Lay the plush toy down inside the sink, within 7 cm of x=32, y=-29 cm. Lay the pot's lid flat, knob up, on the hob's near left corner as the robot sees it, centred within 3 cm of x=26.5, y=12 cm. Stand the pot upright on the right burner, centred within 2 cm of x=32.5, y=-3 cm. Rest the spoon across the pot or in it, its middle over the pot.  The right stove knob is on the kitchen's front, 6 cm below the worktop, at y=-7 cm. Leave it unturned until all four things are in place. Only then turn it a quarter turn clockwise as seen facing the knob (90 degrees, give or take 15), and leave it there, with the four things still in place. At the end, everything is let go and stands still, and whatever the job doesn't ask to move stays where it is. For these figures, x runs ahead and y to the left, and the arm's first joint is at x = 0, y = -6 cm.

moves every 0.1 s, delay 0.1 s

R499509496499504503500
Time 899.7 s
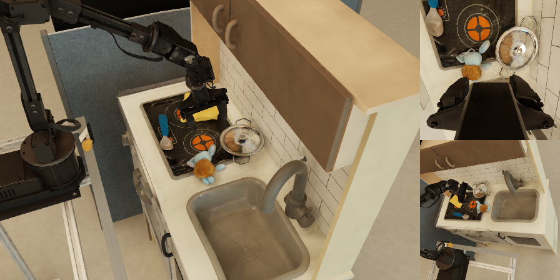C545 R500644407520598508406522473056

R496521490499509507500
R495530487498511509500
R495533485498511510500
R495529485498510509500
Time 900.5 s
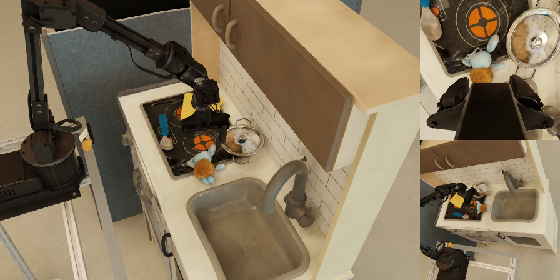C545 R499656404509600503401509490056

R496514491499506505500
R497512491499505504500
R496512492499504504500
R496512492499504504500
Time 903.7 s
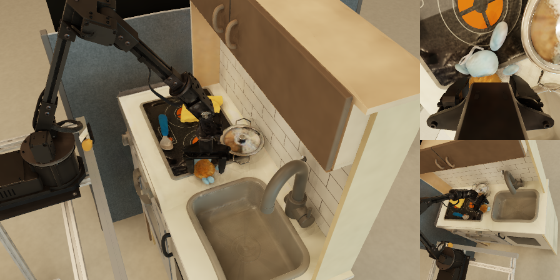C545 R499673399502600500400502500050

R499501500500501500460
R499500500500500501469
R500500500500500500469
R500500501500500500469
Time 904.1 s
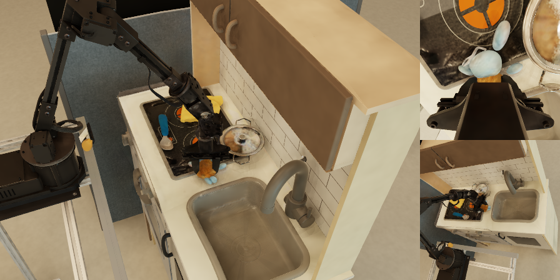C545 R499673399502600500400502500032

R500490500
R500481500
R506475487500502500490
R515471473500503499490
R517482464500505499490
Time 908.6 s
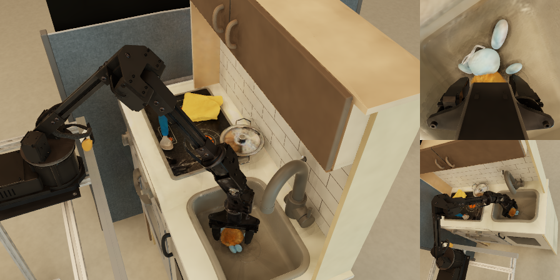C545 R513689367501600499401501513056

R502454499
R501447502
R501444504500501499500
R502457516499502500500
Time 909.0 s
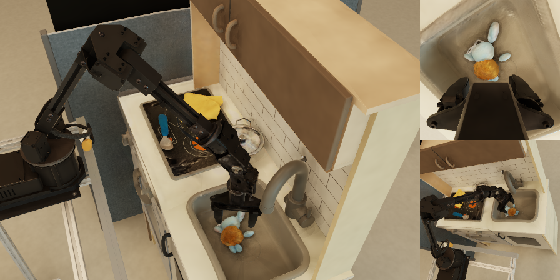C545 R514672368502600501401501515056

R505472528499502499500
R504482531499500500500
R504490536499500500500
R504495538499501500500
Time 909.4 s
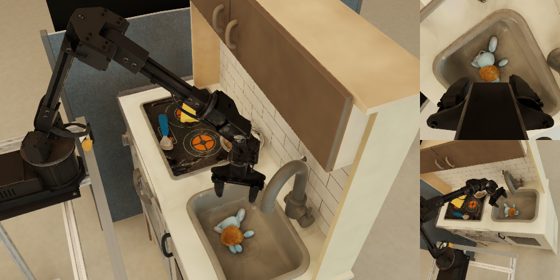C545 R514663376501600501402501522056

R504497539499500500500
R504498540499500501500
R504499541499500501500
R504499539499500500500
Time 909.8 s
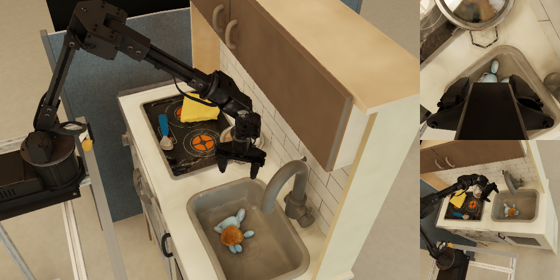C545 R516662390502600502404502528056

R502501539499500501500
R502501538499500501500
R502501534499500501500
R500501525
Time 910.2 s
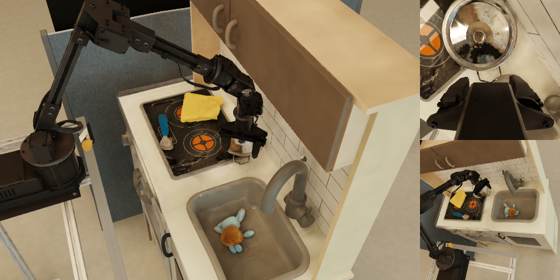C545 R518662404503600502405502532056

R500501520499499501500
R500500517
R500500516498500501500
R499501513
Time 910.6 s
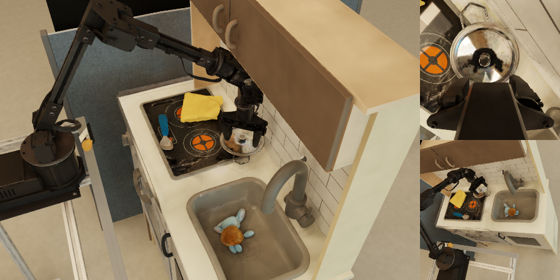C545 R519662412502600502406502534056

R499501511
R499500508499499501500
R500500508
R500500508
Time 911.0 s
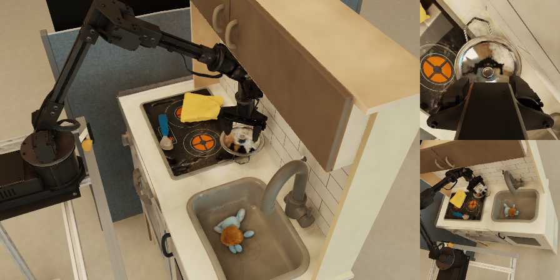C545 R519662416502600502406501534056

R499500509499500501500
R498500506
R498500503
hold
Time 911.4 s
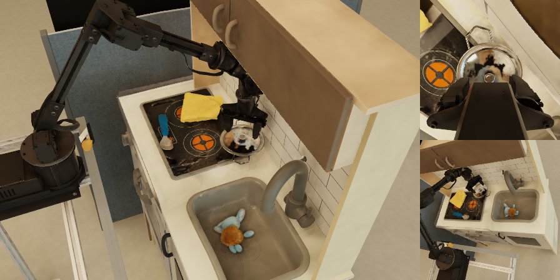C545 R519662418502600502406501535056

R498500501
hold
hold
hold
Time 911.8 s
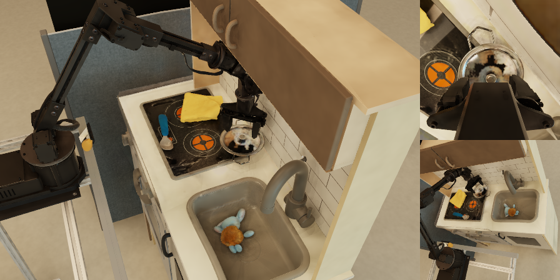C545 R519662418501600502406501535056

hold
R500504500499500500481
R500507500499500499481
R501509500500499499489
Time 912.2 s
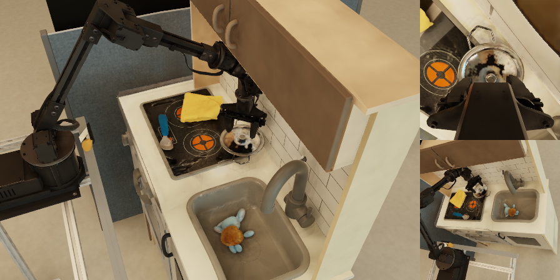C545 R518663418501600501406501535043

R501509500
R501509500
R500508501
R501507500
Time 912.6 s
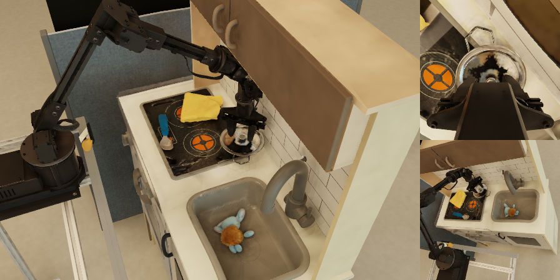C545 R519666418501600500406501534037

R501504500
R501502500
hold
hold
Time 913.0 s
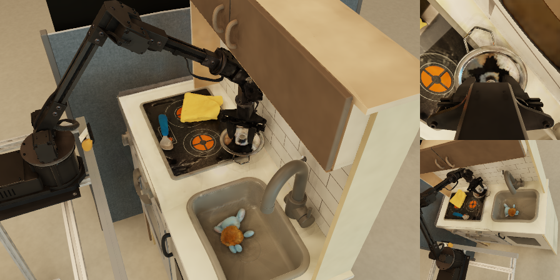C545 R519667418501600500406501534037

R501501500500500499463
R501500500500500499463
R500500500500500500478
R500500500500500500485
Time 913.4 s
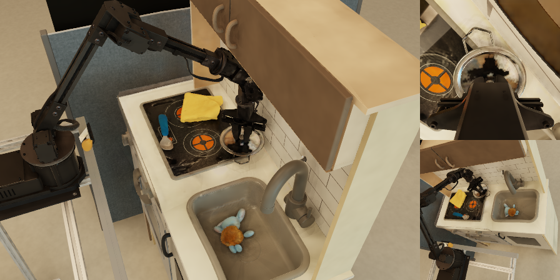C545 R519667418502600501406501534016

R500500500500500500485
R500500500500500500485
R500491501
R500482501
R489480509500498500490
R478479517500496499490
R477483518500495500490
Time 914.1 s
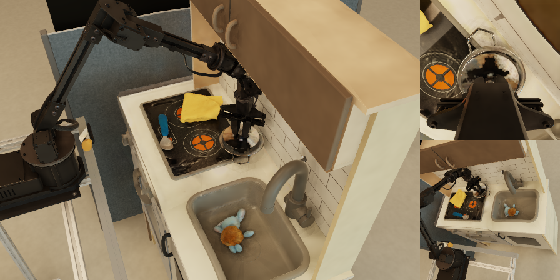C545 R517663420502600501406501533016

R475490521500495500490
R473495522500495499490
R469496524500494500490
R478496519500495499490
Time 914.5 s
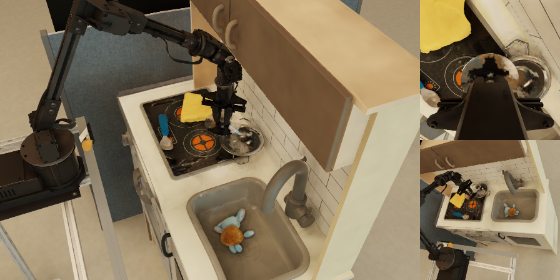C545 R506661427500600500404500528016

R478496519501495499490
R473497521501495499490
R469496524500494499490
R477496519500495500490
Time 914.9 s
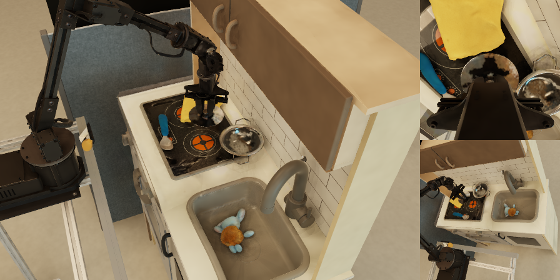C545 R497661434500600500402500522016

R477496519501495499490
R473497521501495499490
R470497523500495500490
R477497520500495500490
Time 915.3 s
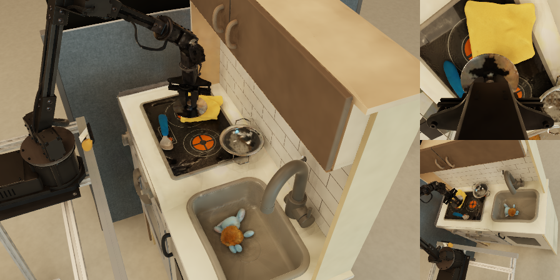C545 R487661442500600500401500516016

R476498519501495500490
R472498520501495499490
R469497523501494499490
R475497519501495500490
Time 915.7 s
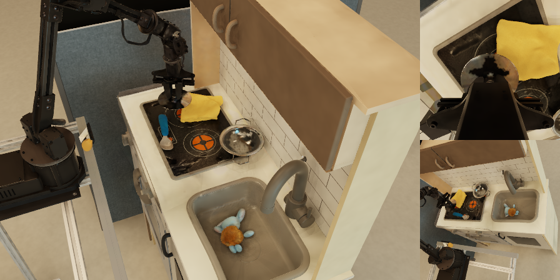C545 R477661449500600500401500511016

R479507515500496500490
R481514514500497500490
R482516512500497500490
R483517510499496501490
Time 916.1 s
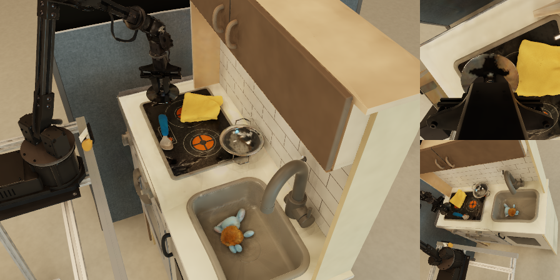C545 R470663456502600502400502506016

R489511505
R495510502
R498511501
R499511500
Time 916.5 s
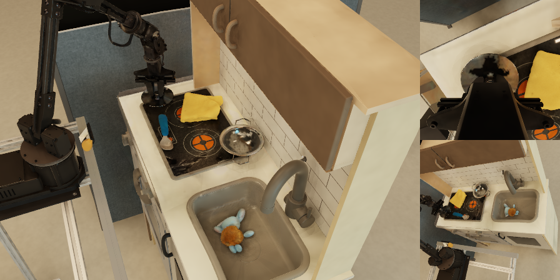C545 R467668458502600502400502502016

R499509499
R499508499
R498508499
R499508499
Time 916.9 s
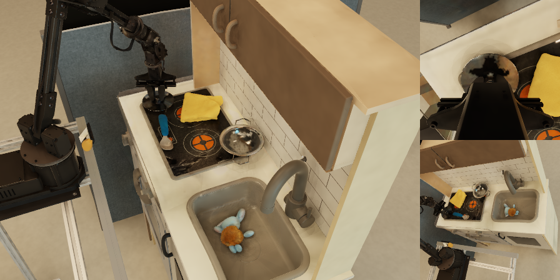C545 R467671458502600502400502502016

R498508499
R499505500
R498502500
hold
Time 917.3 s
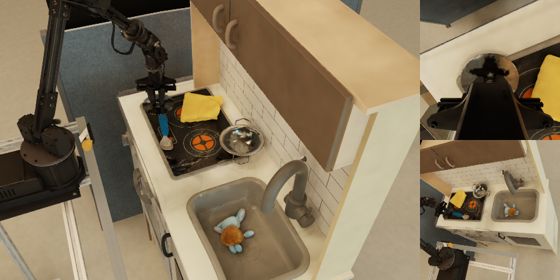C545 R467673458502600501400502502016

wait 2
R499500499500501500516
R499500500500501500516
R498500500500500500513
hold
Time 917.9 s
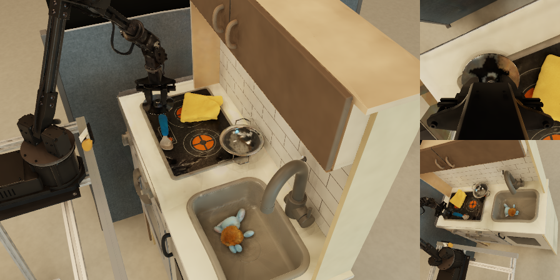C545 R466674458502600501400502502030

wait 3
R501490500
R501482500
R508473492500499499500
R516466485500498497500
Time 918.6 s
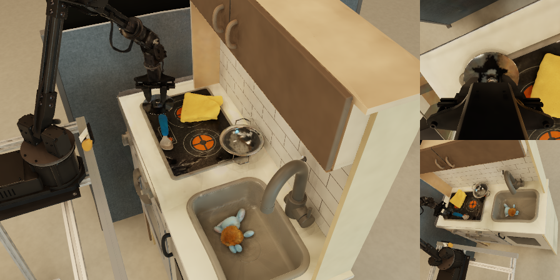C545 R466670458502600502400502502030

R523476478501498495500
R530489472500498494500
R529496469499498495500
R529497471500499495500
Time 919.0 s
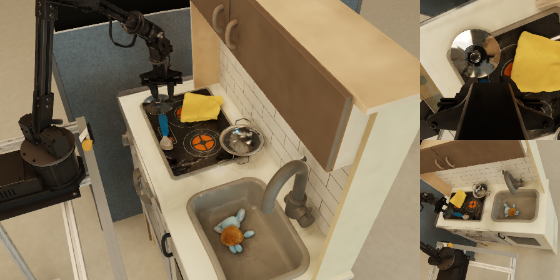C545 R473663450506600501400506498030

R530497471501499494500
R530498470500498494500
R529497469500498494500
R529497469500498494500
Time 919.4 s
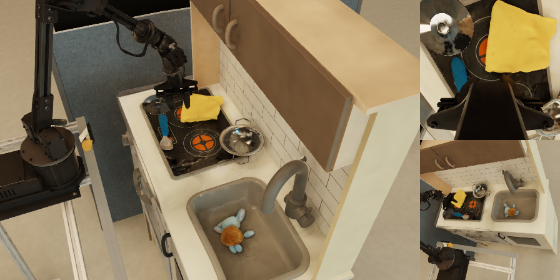C545 R484663440513599503401514495030

R529497470500499495500
R529498470500499495500
R528498471500499494500
R525498473499499495500
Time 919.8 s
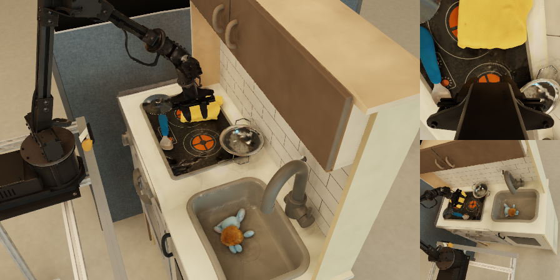C545 R495662430520598504403521491030

R518499478499499497500
R516500483500500497500
R514501486500500497500
R512502487
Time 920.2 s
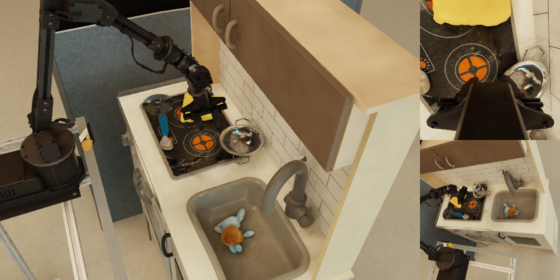C545 R501662423525597504404526489030

R509502489499499499500
R508503491
R508502492500500499500
R508502493500500498500
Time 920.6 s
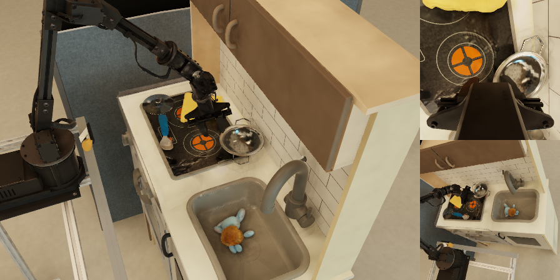C545 R503663419526596504404526488030

R508501493
R507501494
R505500496
R503500498
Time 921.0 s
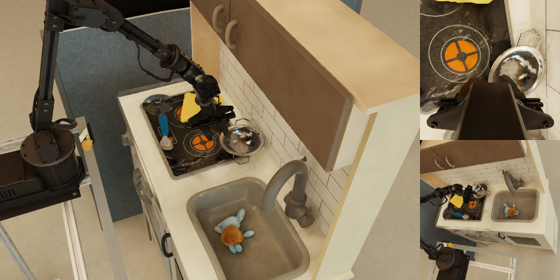C545 R505663417527596504405528488030

R503500499
R503500499
R503499499
hold
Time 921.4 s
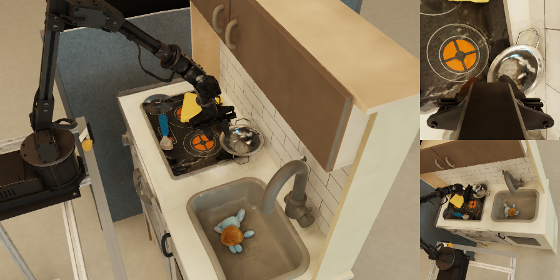C545 R506663417528596504405528488030

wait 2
R502505500500499500500
R503508500
R503510500
R503508500
